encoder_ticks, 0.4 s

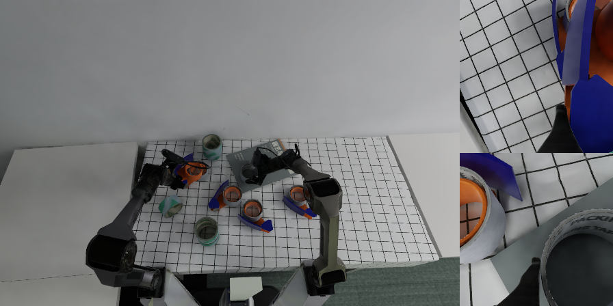R joints 8 129 -83 57 47 -104, 431 -79 36, 13 64 -75, 96 -26 -6, 83. L joints -13 87 -61 3 45 16, 347 238 164, 39 -3 -92, -46 -87 -17, 43. Camera -95 20 1066, 52 -1 -85, -1 -100 0
2145,3521,1104,2695,2585,869,83,1898,3037,1351,2085,2565,2231,43

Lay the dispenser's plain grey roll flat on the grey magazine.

2151,3523,1107,2705,2565,859,98,1898,3037,1351,2085,2565,2231,0
